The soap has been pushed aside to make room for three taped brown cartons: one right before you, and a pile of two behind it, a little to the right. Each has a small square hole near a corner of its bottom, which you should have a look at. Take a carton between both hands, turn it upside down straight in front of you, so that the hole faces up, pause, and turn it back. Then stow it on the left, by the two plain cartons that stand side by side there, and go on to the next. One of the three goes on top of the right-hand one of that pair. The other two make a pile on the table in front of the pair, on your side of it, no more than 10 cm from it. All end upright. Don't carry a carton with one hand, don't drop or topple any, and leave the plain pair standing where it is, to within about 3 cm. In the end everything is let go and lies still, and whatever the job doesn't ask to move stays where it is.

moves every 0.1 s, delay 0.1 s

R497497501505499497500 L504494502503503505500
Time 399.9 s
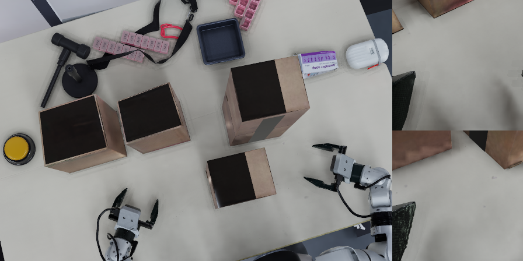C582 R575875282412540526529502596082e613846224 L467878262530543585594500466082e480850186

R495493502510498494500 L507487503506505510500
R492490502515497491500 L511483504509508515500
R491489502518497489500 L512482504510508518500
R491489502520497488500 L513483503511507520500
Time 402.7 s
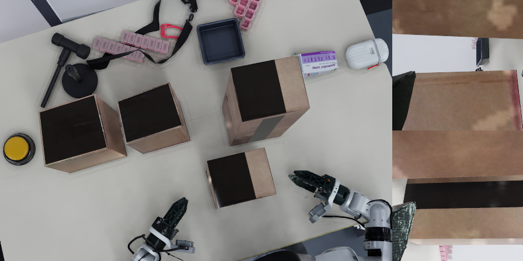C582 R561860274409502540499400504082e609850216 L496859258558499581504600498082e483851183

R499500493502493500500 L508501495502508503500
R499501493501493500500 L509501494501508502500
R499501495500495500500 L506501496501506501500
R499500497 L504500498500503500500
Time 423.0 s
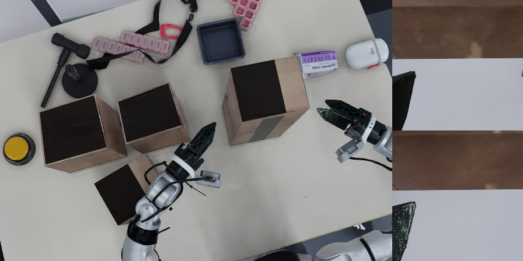C582 R570809308412501548500400502082e617813245 L513808296563500578500600499082e471829222

hold
hold
hold
hold
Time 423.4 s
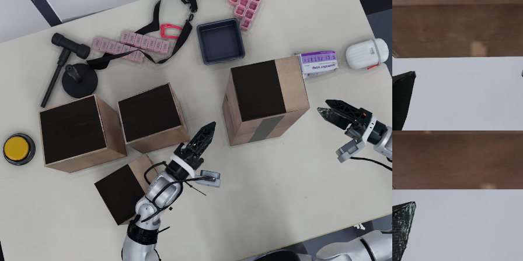C582 R570808308412501548499400501082e617813245 L512808296563500578500600500082e471829222

R494501506 L504500507
R487500511 L507499514
R480503514 L512501520
R478508515497500498500 L515504522498498500500
R477507514497500498500 L515504521
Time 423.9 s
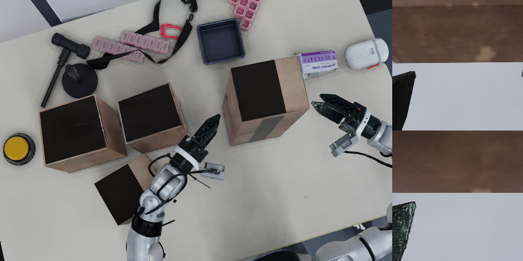C582 R565807311413499549500400499082e615815248 L516806301563499578501600501082e474828227

R477506512 L514504520
R480507508 L513504515
R480506504 L513504511
R481504494 L515501501
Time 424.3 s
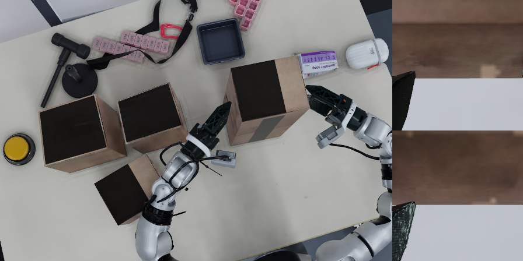C582 R559808315413501549499400501082e612818252 L521807307562500579501600499082e478828232

R481501485 L519499492
R482499481 L523498486
R479496477501496501500 L527497484501503501500
R481494480501494502500 L523495486502504501500
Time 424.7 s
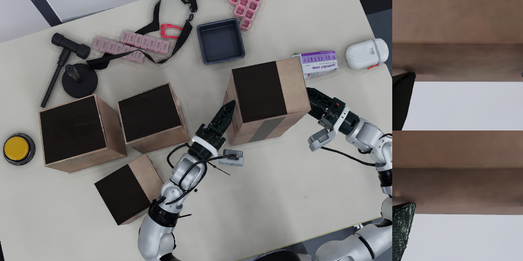C582 R556809314416503554498400503082e614817250 L523807307557501582502600498082e479829233

R483491482501492501500 L522492488502507501500
R485486484501491501500 L522486489503508501500
R486481485502490501500 L522482489503509501500
R486480477498486501500 L521481479499510500500
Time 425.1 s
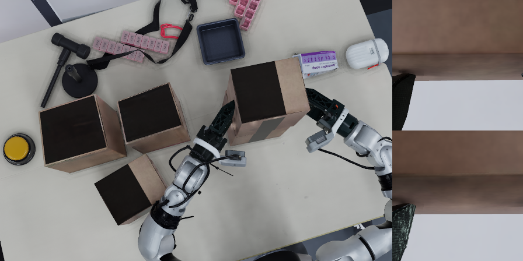C582 R556806314417503556498400503082e614815249 L523805307554501584502600498082e479829233

R487480469494482501500 L520481470495511499500
R488484459490477501500 L519484459492514498500
R490485455489475501500 L518486453490515497500
R492492451489473502500 L517493449490517496500
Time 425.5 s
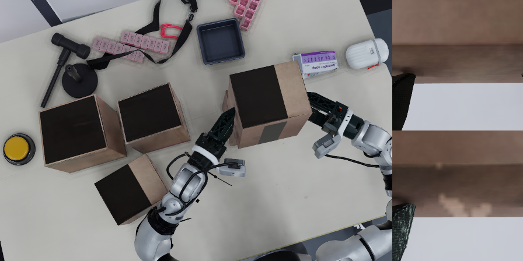C582 R555802308411509545496401513082e614812249 L523800299557507582504599489082e477827231

R494498450489474502500 L517500448490518494500
R496508452489475503500 L516510451490519493500
R497514454489477504500 L515516454490519492500
R496510464493482504500 L512513467494515494500
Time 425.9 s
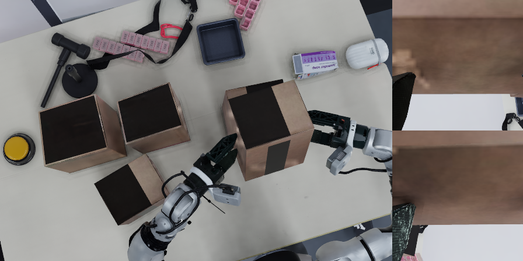C582 R556805295404515522492405530082e616811246 L524803285570514570508596473082e473829226

R497513467494483504500e503510497 L511516470495514494500
R497519467493483504500e502516498 L510522471494514493500
R498521469493484504500 L510523471494514493500
R498520470493485504500 L510523472495513493500
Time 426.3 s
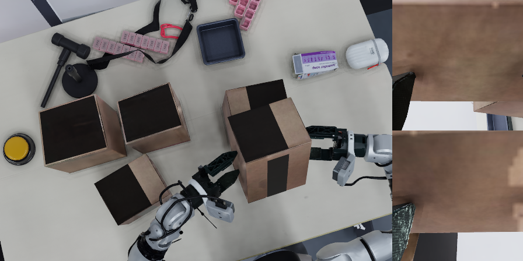C582 R557813286401515505488409540082e617814245 L525811276579514560512592462082e472836218

R498524470492485505500 L509526472494513492500
R499527472491486504500 L509528473493513492500
R499528473490488504500 L509528473493512491500
R499530473488488504500 L508530474492512490500
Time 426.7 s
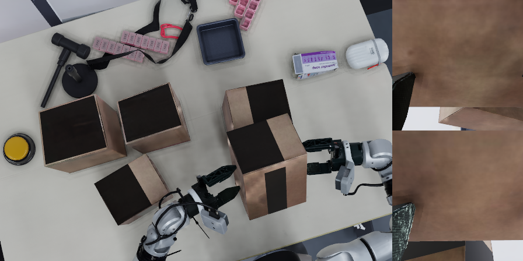C582 R558823278401513490484414549082e617819243 L526821268586512550516587453082e474843210

R498530475488489504500 L507530475492511490500
R497531476487490503500 L507531477490511490500
R498533477485491502500 L507532476489511489500
R498528480486492502500 L507527479490509490500
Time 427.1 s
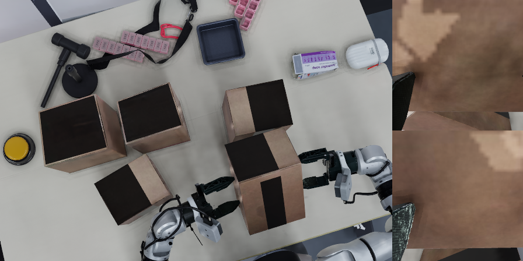C582 R558834271403508479480422560082e617826242 L526833262591508541520578441082e476848202

R497526482484493502500 L506525480488508489500
R496526484481494501500 L506525481485507488500
R496518488473495497500 L506516486476506486500
R497508492467497494500 L507506491470504486500
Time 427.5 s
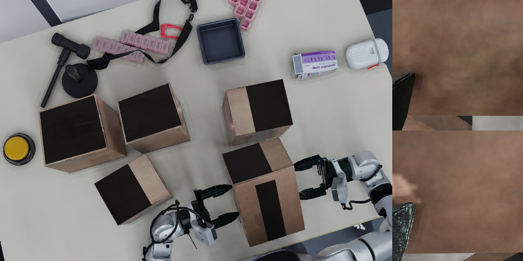C582 R558844266404504472476436573082e616830241 L526843257594503535525565428082e479851197

R497501494460498491500 L507500494461503485500
R497500494455499490500 L507499494456502483500
R497500495450499488500 L507499494451502482500e492492498
R496500495448499488500 L507498495449502481500e493492501
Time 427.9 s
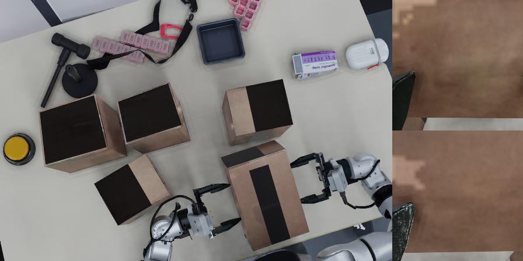C582 R558845265405504470470478593082e618824242 L526844256594502533532523408082e476847195

R496499495447499488500 L506498495448502481500
R496499495446500488500 L506499494448502481500
R496500494447500488500 L507499493449502482500
R496500495449500488500 L507499493451502482500
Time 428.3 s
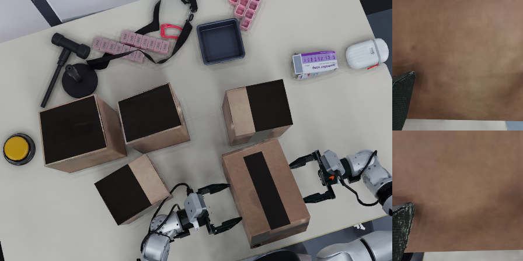C582 R558845265405504470474540588082e618817243 L526844257594502533531460414082e473844197

R496500494454500490500 L507499493455502484500
R496500495458500490500 L507498493459502484500
R494504491465498492500 L505502488467505488500
R491509487471497492500 L502507483472507491500
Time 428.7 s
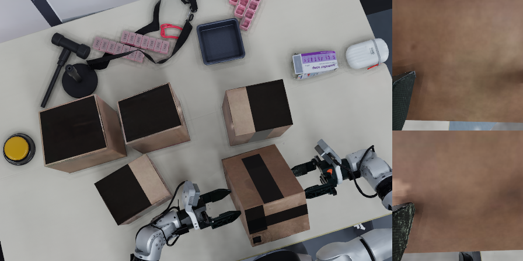C582 R558844265405503470485581556082e617815245 L526844256594503534522419445082e471841200

R489512481475495493500 L500510477475509493500
R489512478478494493500e498515502 L499510475477509493500e500501497
R491508482485495496500e499514501 L500505480485507494500e502504497
R491505483488495497500 L500502482487506494500
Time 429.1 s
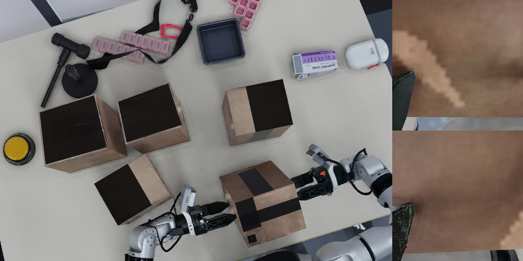C582 R556848260406503466493595530082e616818247 L524849251596506526514406469082e470839200

R491503484490494498500 L500500483488506494500
R491503483489494498500 L499501483488505494500
R492503485490495499500 L501501484489505494500
R492502486490496499500 L501500486490504494500
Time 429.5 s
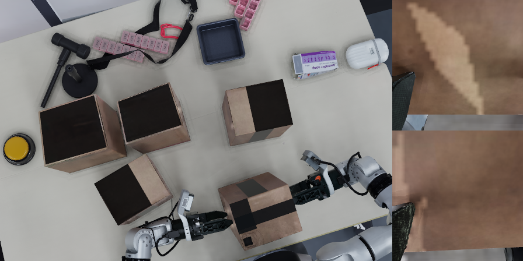C582 R555850256408504462497598519082e615820247 L522850246598506521510402481082e469839199

R492502487490496499500 L501499488491504494500
R492502487490496499500 L501499488491503494500
R493502487490496499500 L501500489491503494500
R493501488492497500500e499512498 L502499490492503494500
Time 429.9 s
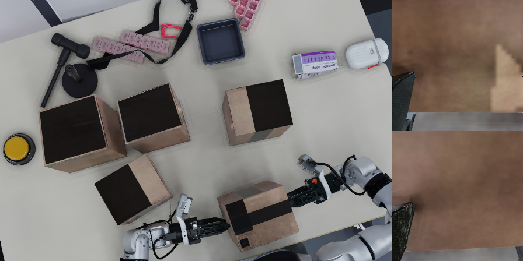C582 R553851254409503460500600509082e615822248 L521851243598505518507401490082e469838199

R494500491495498501500e499511498 L503498493494502495500e498495500
R495498495498498502500 L503496495497502496500e498495500
R496497497 L504496497499501496500
R496498496 L505496497499501496500
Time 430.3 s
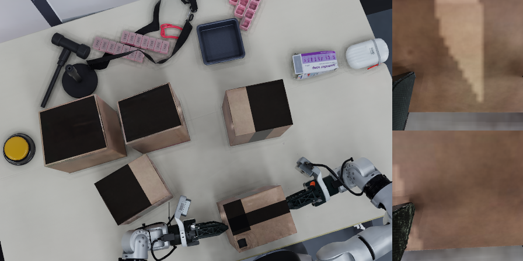C582 R553851252409503459502600504082e615824247 L521852242599505517505400496082e468837199

R496499496 L505496497499501496500
R496499496 L505496497499501496500
R496499496 L505496497499501496500
R496499496 L505496497499501496500
R496499496 L505496497499501496500
R496499496 L504496497499501496500
R496499496 L504497497499501496500
R496499496 L504497497499501496500
R496499496 L504496497500501497500
R496499496 L504496497500501497500
R496499496 L504496497500501497500
R496499496 L504497497500501497500
R499497501505499504500 L507494503506500498500
R502495507511501506500 L509492509511498500500
R504493514517502507500 L512490515517496502500
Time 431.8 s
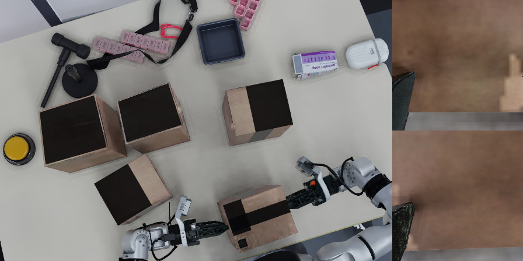C582 R553851253409503459500600507082e615823247 L521851243598504517505400493082e469838199

R504491517519503508500 L512488518520494503500
R503490518520504509500 L511487519522493502500
R501490517520504510500 L510486519522493502500
R499490515521503510500 L508486515522494502500
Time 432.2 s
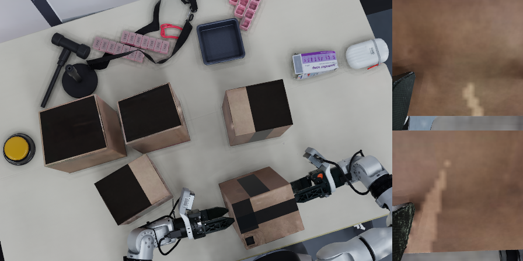C582 R556848260406503465493596529082e616821246 L524848250596505526513405471082e470839199

R497491512521502510500 L507487511522495502500
R497495505526500510500e502510493 L506492504526498504500e509514494
R496497501531499511500e503512490 L506495499530501507500e510514493
R495497498538497513500 L505496497537502510500
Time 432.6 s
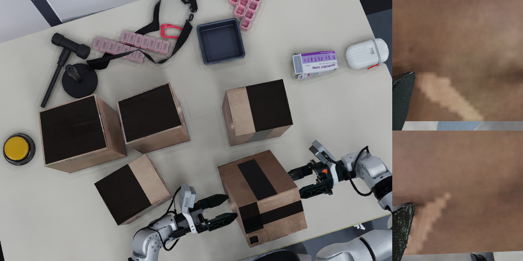C582 R556846264405502470485583553082e617822244 L524846254594502534521418447082e472843198

R495496498543497514500 L505496496541502512500
R495497497545497516500 L505497496545502514500
R495496497547498517500 L506497496547503515500
R496496497549498517500 L506497496548503515500
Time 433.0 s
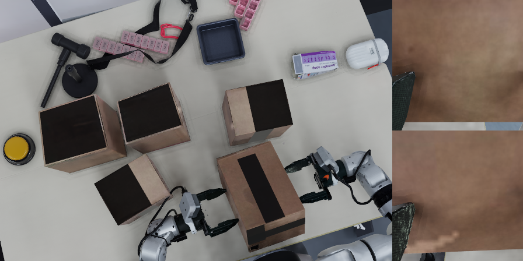C582 R556846264405502469474546585082e618827240 L524845255594501535532456416082e475847194

R497496496549498516500 L506499495547503515500
R497497496547497515500 L507500495545502515500
R497498496545497515500 L506501495543502514500
R497499495541497513500 L506502496539502513500
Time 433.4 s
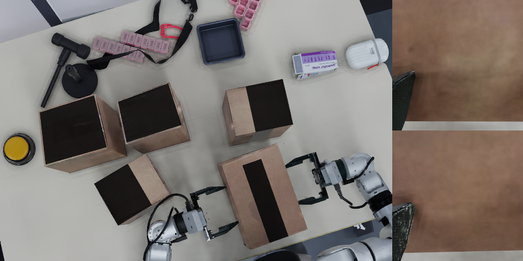C582 R556846265405501469469489595082e616835237 L524844255594500535534514407082e479851193

R497499495538498512500 L505502496535502512500
R491492495531497510500 L500494495528500511500
R486484496526496508500e496499511 L495485495523498510500
R478474500523496506500e497491518 L488473498520496510500
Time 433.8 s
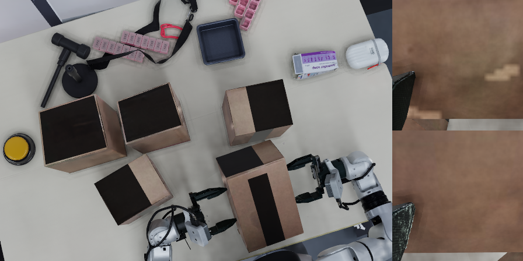C582 R555844265405502469473447580082e613840237 L523843255593502536529555421082e482853193

R472467503521495506500 L483466501518494511500
R467462507519497505500 L478461506516492511500
R464460511518499503500 L475458509515491511500
R463460513517502502500 L474457513513491511500
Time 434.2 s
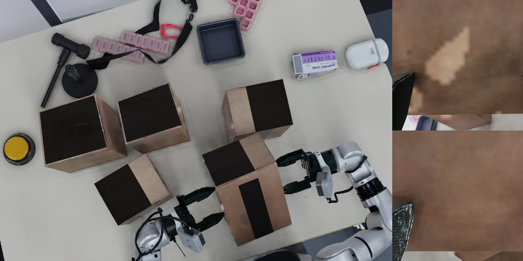C582 R545832269405506468475426562082e610837245 L515831257588508547526575439082e476848194

R462460515517504501500 L473458515513491511500
R461462516517506501500 L472461519512490511500
R459463517517508501500 L471463521511489511500
R458465517516509501500 L470466525510488511500
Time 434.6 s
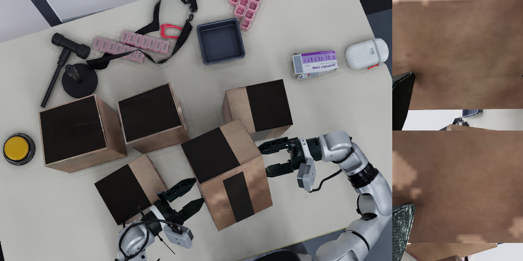C582 R533817278403511479480413546082e604831256 L503815264579512560520588456082e470840200

R456467517516510501500 L470469529510487510500
R455469518516511501500 L470473533510486510500
R454473520516511501500 L471476535510486510500
R455479518514509501500 L475482534510488508500
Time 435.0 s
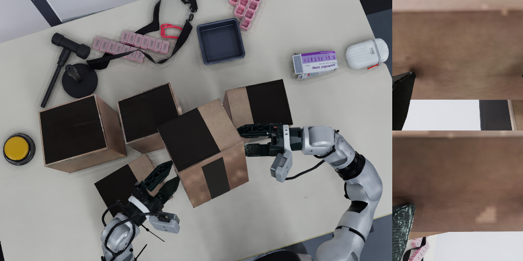C582 R520804289401513500488406531082e596825264 L490802274564513576514595472082e467831208

R457485514513508501500 L478487532509489507500
R461489509511506501500 L484492528507492506500
R460492507512505501500 L486495528507492506500
R457495507512505502500 L486498529508491506500
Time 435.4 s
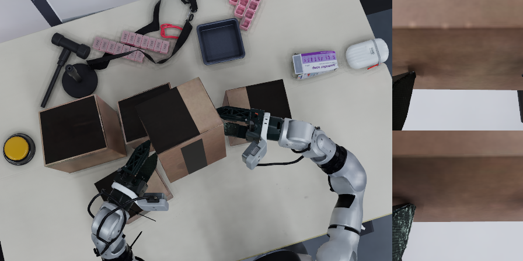C582 R509799299403511520493402520082e586821268 L479797284548511587509598483082e467826215

R459497503511503501500 L489500526508492506500
R458500500512502502500 L490504525509492506500
R457502498512501502500 L492505524509493506500
R460502494511499501500 L496505520508495505500
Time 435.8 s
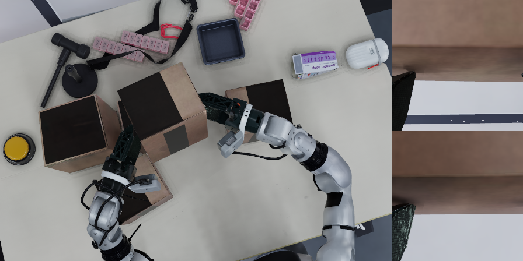C582 R500799308407507535497401511082e577819270 L470797293532506594506600492082e468824218

R464502490510498501500 L502506516507498505500
R467503485509496501500 L505506513506500504500
R468504483508495501500 L507507512506501504500
R470501480507493500500 L510505509505502504500
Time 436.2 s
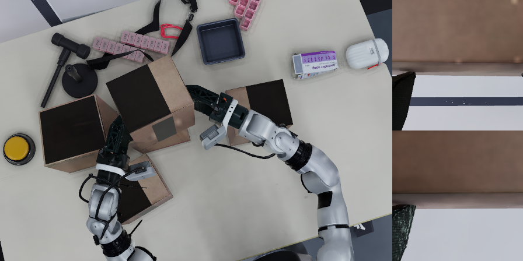C582 R494803314410502544500400505082e571820269 L464801299522502598503600498082e469825220

R473501477506492500500 L515504506504504503500
R476502473505490499500 L518505503503506503500
R477502471504490499500 L519506502502507502500
R477501470504489500500 L520504501502507502500
